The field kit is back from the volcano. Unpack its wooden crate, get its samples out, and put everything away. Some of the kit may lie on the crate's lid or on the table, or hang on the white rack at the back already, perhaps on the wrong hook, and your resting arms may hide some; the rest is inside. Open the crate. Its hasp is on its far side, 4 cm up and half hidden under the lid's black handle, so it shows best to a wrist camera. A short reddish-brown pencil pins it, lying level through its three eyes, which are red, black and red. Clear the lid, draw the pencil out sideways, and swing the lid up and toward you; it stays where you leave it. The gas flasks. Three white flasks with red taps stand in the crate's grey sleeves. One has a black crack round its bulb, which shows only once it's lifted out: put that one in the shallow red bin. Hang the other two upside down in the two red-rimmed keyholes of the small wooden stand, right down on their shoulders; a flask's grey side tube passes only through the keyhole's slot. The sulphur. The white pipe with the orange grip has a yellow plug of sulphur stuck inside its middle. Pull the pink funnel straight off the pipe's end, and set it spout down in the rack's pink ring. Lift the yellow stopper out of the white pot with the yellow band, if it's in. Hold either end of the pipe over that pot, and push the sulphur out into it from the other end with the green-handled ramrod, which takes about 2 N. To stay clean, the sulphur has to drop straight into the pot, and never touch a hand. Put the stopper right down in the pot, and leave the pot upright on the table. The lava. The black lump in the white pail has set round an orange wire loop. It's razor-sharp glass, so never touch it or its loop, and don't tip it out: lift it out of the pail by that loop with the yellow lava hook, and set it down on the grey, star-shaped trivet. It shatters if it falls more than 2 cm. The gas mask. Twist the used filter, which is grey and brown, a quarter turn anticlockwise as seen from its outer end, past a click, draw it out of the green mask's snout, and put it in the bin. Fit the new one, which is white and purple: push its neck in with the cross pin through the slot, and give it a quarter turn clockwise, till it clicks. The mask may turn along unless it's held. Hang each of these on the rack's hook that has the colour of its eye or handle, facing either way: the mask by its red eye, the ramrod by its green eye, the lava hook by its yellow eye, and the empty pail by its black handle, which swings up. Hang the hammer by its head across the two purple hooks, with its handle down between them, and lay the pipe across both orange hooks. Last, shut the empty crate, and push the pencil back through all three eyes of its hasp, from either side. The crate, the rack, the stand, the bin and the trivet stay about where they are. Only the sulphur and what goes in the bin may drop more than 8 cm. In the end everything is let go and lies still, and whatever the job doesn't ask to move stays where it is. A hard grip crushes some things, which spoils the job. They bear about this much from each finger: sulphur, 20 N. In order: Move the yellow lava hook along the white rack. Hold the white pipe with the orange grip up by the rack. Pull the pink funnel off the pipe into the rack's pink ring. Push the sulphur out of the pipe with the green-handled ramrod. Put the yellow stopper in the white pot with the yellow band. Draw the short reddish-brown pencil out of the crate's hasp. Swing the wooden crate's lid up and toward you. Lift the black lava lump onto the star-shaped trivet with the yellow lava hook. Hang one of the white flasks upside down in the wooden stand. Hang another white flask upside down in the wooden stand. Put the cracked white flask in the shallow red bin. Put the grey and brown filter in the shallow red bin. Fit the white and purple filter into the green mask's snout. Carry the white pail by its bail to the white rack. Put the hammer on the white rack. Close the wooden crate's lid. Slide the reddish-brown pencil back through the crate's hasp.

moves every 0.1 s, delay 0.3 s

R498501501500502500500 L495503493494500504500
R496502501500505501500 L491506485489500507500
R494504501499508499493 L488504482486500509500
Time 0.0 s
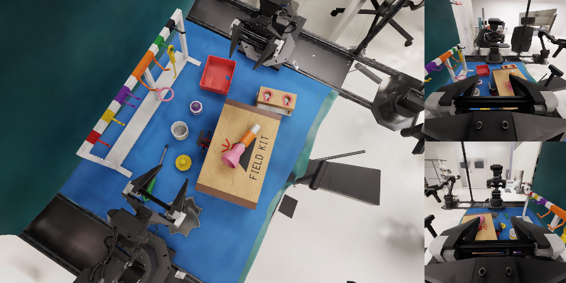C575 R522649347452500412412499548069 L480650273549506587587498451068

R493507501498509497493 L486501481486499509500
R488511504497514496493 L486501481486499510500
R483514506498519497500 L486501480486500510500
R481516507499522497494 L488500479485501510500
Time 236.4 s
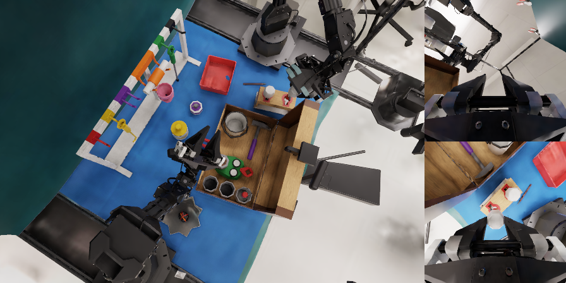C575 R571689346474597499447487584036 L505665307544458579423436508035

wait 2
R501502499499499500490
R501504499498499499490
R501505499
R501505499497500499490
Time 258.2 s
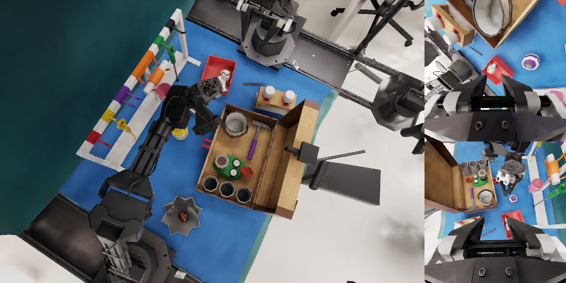C575 R531656365467571438412500547050 L504689342541583538420553473031

R486526444515496494507 L481495462486482489500
R485526441516496494507 L482495461485482489500
R484526442515497493507 L483495462485482490500
R484525441515497493500 L483496462485482490500
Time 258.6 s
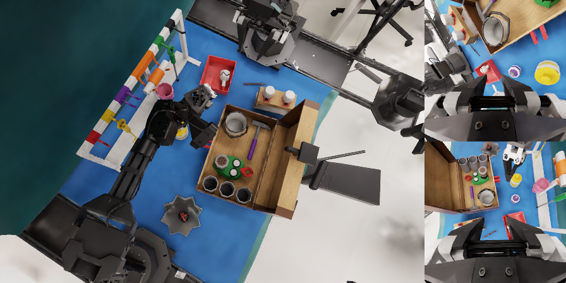C575 R528660356471578444411499546051 L498683328545582537436558450031

R484523441514497494505 L484497462485483490500
R485522441514496494500 L483497462485483489500
R486522442514496493505 L483497463485482489500
R485521442515496493500 L484497463485482490500
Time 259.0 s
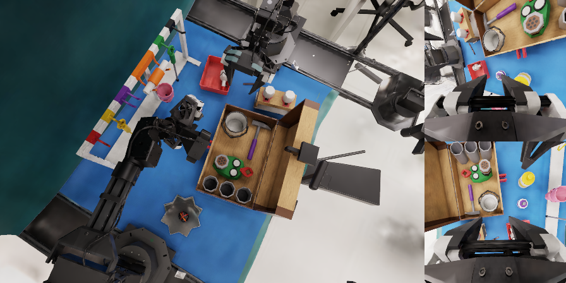C575 R523671335480590461409498542060 L493676314548580535456557430031

R487520442515495493500 L485498462484483490500
R487518442514495493500 L485498463484483489500
R488515444513496494500 L484499464484483489500
R488513445512496494500 L484498464484482489500
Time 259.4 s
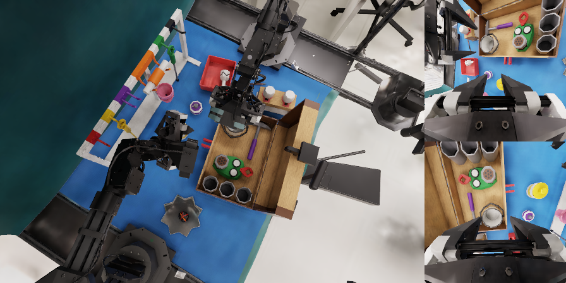C575 R517682314490597480407499538065 L488670300552578535480551416031

R492516460509496496500 L485499464483482490500
R496519475505497497500 L485498464483483490500
R499507488 L485498465483484490500
R500494495 L485498466483483489500
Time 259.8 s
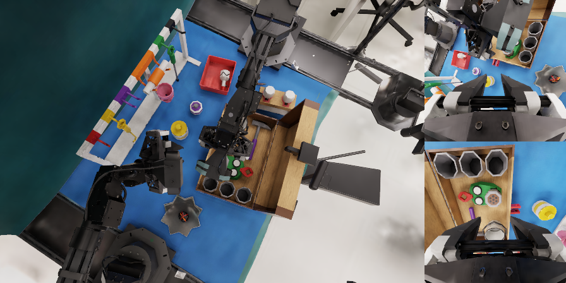C575 R512694294499600498406500534065 L483664285556575535505540408031

R500484498497499501500 L486498466483483489500
R500483498497500501500 L486497466483483489500
R500482498497500501500 L486497467482483489500
R500482499497500501500 L486496468482483489500
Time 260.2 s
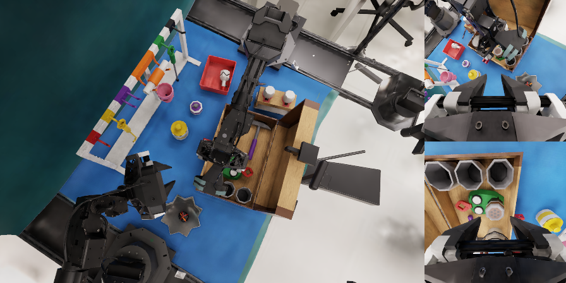C575 R511701290502600503405501532065 L477658271559572537528524407031

R501484499497500501500 L491502482486489493500
R500485499497500501500 L496507496490495496500
R500488500 L499511505492499498500
R501494500 L500511508492499499500
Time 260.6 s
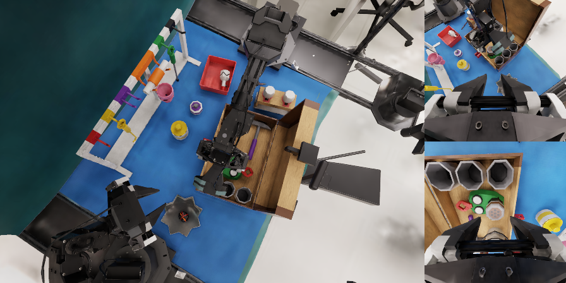C575 R511700290502600503405501532065 L472653257560569540549508413031

R501497501 L500511508493499499500
L500511508493499499500
L500508507495500499500
L500505505497500499500
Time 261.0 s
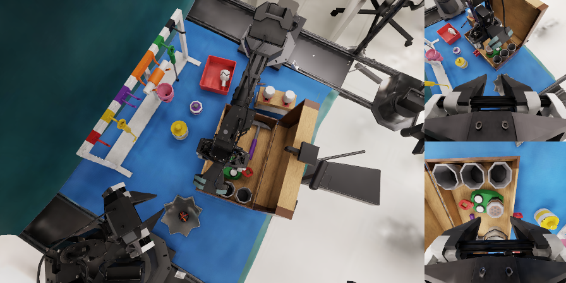C575 R511697290501600501405501532065 L472652255561569540551505414031

L499503503
hold
hold
hold
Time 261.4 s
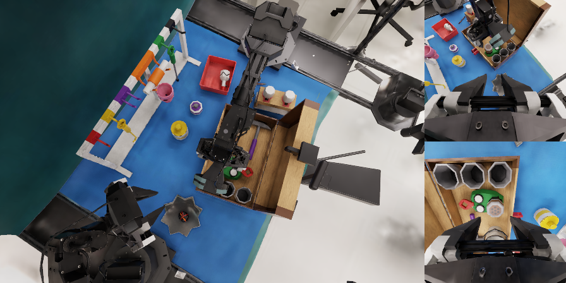C575 R511697290501600500405501532065 L472655257561570536551500414031

hold
R500510499
R500518500
R501522500
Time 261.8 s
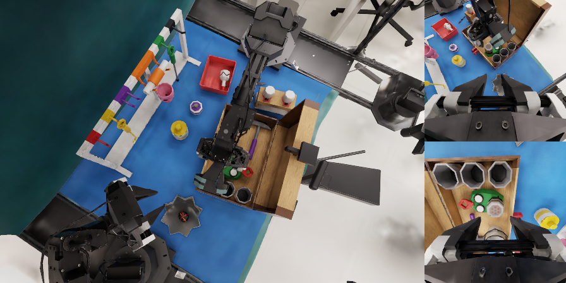C575 R511697290501600501405501532065 L472655257561570536551500414031

R500516500
R500516501
R500518501
R500518501
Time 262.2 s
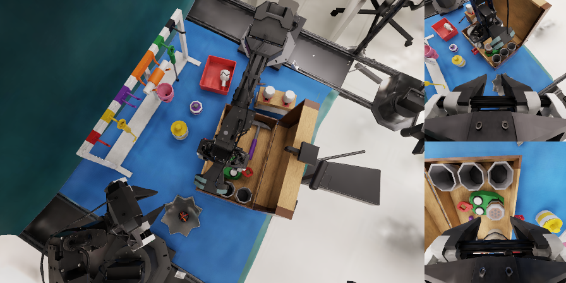C575 R511701290501600499405501532065 L472655257561570536551500414031

R501519502
R501519502
R501520501
R500520502
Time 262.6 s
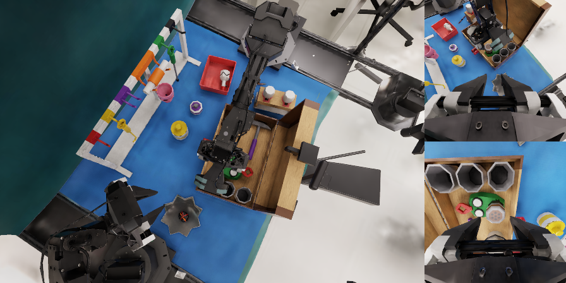C575 R511703289500600499405501532065 L472655257561570536551500414031

R501520502
R501516502
R500514502
R501513502
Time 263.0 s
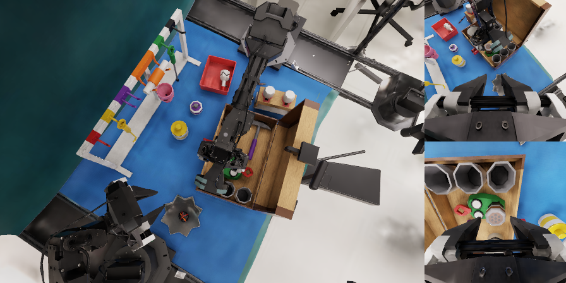C575 R511705289500600498405501532065 L472655257561570536551500414031

R501513502
R501513502
R500509501
R499505501
R500502500
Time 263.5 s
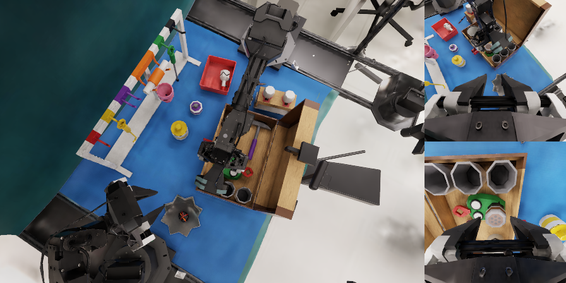C575 R511707289500600499405501532065 L472655257561570536551500414031

hold
hold
hold
R500499499500499501467
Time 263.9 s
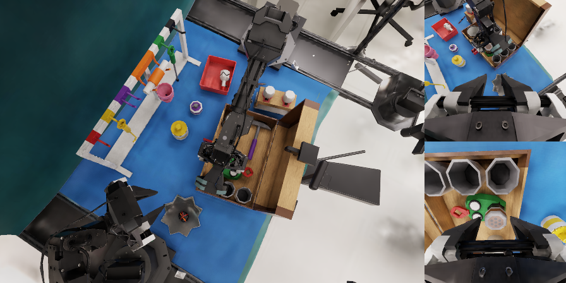C575 R512709290501600501405501532065 L472655257561570536551500414031

R500499499500500501467
R499499500500500500480
R499499500500500500487
R499499500500500500487
R499500499499500500487
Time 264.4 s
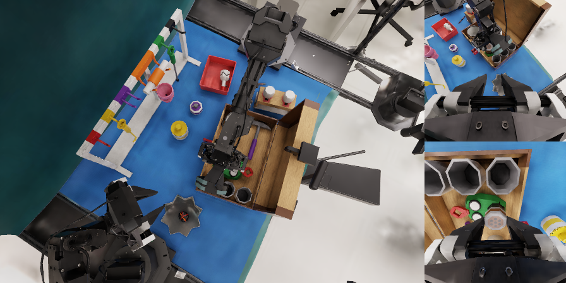C575 R512710290501600501405501532046 L472655257561570536551500414031

R499502500
R499505500
R500508501
R501511502
R500510502
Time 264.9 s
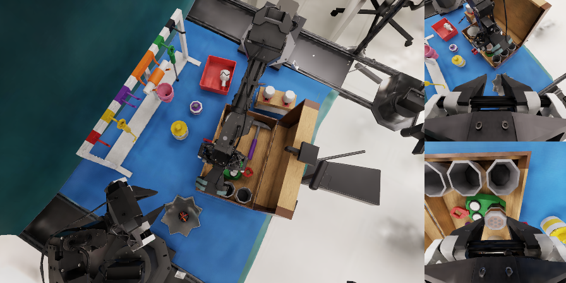C575 R511709289501600500405501532045 L472655257561570536551500414031

R500510502
R500510503
R500510503
R501509502
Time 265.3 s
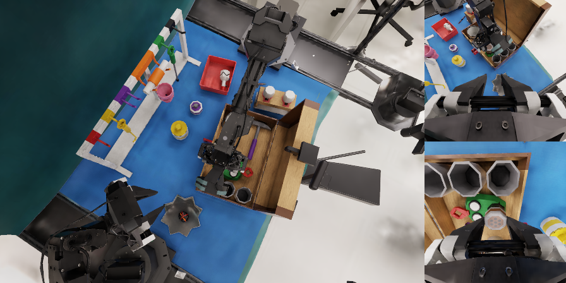C575 R511710289500600499405501532045 L472655257561570536551500414031

R500509503
R500509503501492500490
R501509503501485500490
R501509503501480500490
R501510504502479499490
R501510503502479499490
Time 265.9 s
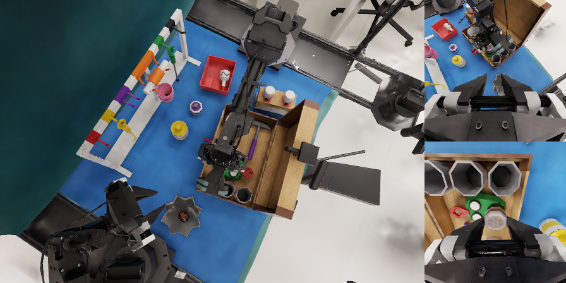C575 R511710289500600499403500526045 L472655257561570536551500414031

R502509503502479499490
R502509503502479499490
R501510503502480499490
R502510503502479499490
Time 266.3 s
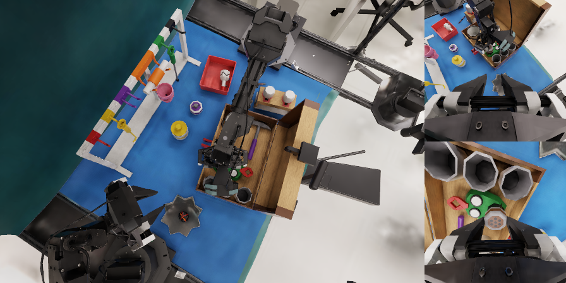C575 R511709289500600499400500499045 L472655257561570536551500414031

R502510503501479499490
R501510503502479499490
R502510503502479500490
R502510503502479500490
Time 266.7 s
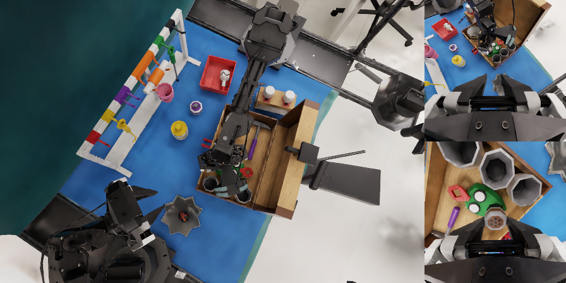C575 R511709289500600499404500471045 L472655257561570536551500414031

R502510503502479499490
R502510503502479499490
R502510503501479499490
R501510503501480499490
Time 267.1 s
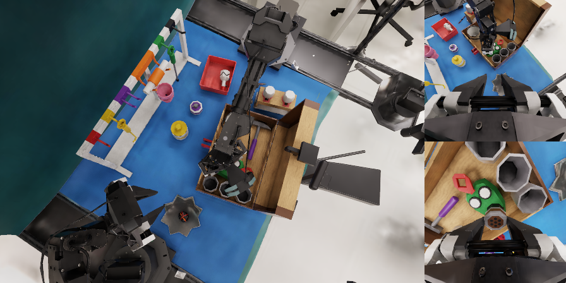C575 R511709289500600499414499449045 L472655257561570536551500414031

R502510503502479499490
R502510504502479499490
R502510503502479499490
R502510504502479499490
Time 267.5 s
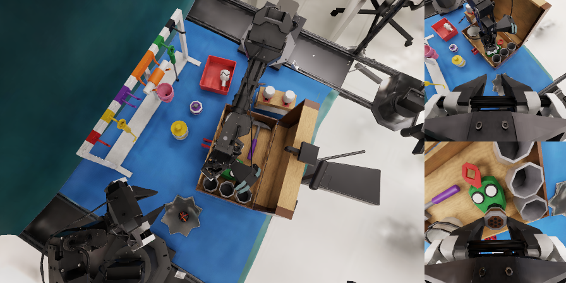C575 R511709289499600499433499425045 L472655257561570536551500414031

R502510504502479499490
R502510504502479499490
R502510504502479499490
R502510504502487499490
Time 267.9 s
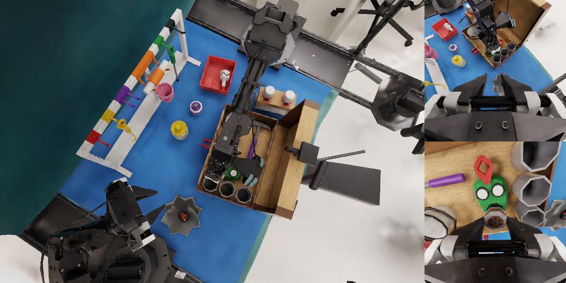C575 R511709289499600499456499410045 L472655257561570536551500414031

R502510503502495499490
R502510504
R502510504
R502510504
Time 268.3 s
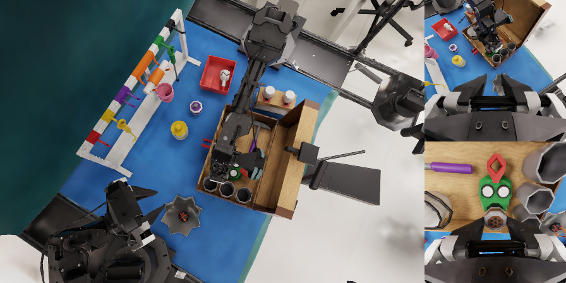C575 R511709289499600499476499403045 L472655257561570536551500414031

R503510504
R502510504
R502510504
R502510504
R503510504
R502510504
R502510504
R502510504
R502510504
R502503504
R502496504
R502497504
R501498503
R500498501
R501498500
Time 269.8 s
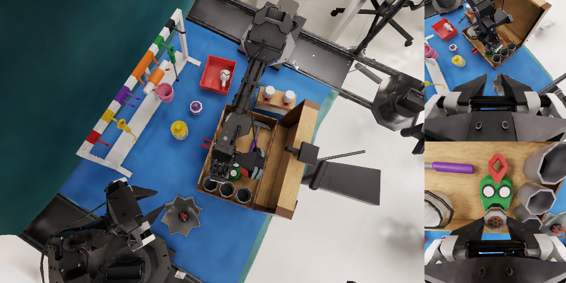C575 R511709289500600500477500403045 L472655257561570536551500414031

R500492500
R500486500
R501484500
R500481500
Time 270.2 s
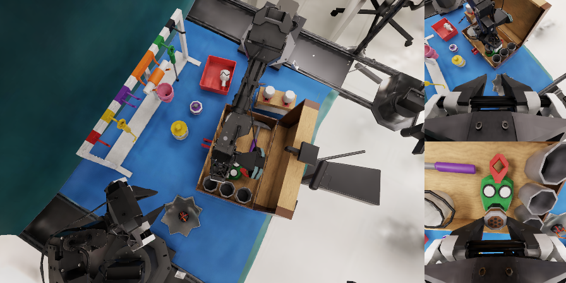C575 R511709290500600501477501403045 L472655257561570536551500414031

R501478499
R499476499
R499480498
R499483498497500501490
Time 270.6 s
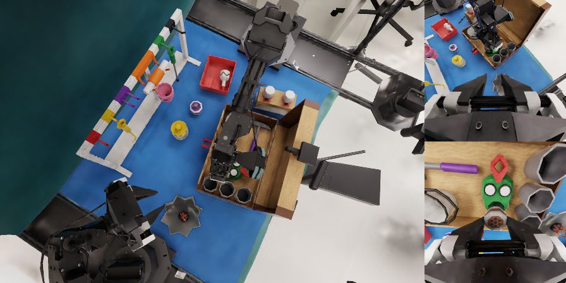C575 R511707290501600503477503403045 L472655257561570536551500414031

R499486499497500501490
R499486498497500501490
R500488499
R500488499
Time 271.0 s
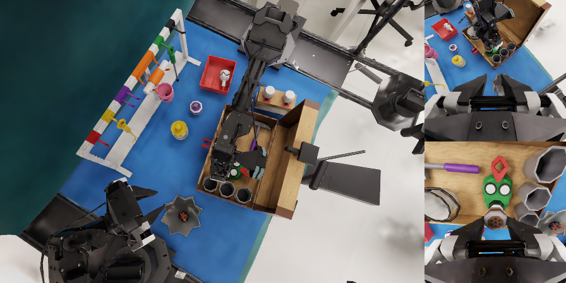C575 R511704290501600503477503403045 L472655257561570536551500414031

R499491499
R500495500
hold
hold
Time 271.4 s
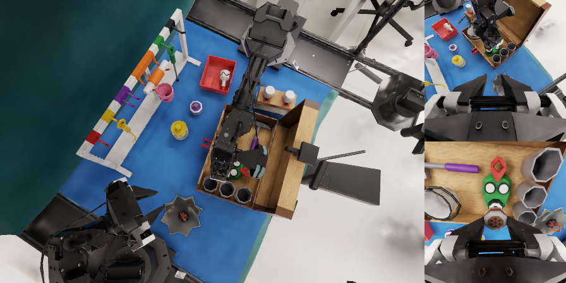C575 R511702290500600502477502403045 L472655257561570536551500414031

hold
hold
hold
R498494523
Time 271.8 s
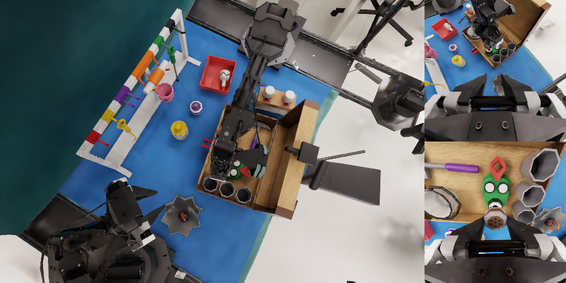C575 R511701290500600501477501403045 L472655257561570536551500414031

R496487546
R493483561500501500490
R488485567500503500490
R488490568501503500490
R490493568
R491498569
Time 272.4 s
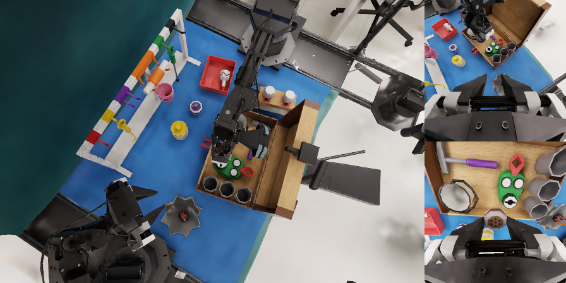C575 R512696301500600500479500402045 L472655257561570536551500414031

R491501570
R491508570502502500490
R492511570502502499490
R492515570503502499490
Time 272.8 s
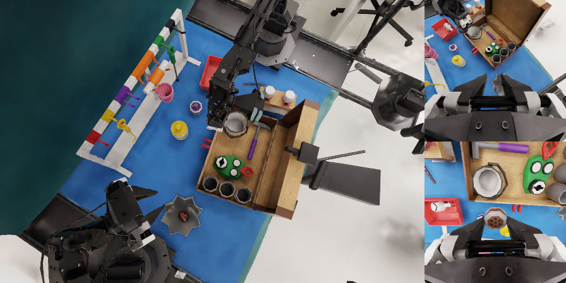C575 R508690324500600499477499403045 L472655257561570536551500414031

R493518569503502498490
R493521569503503498490
R494524569503503498490
R495530560503502498490
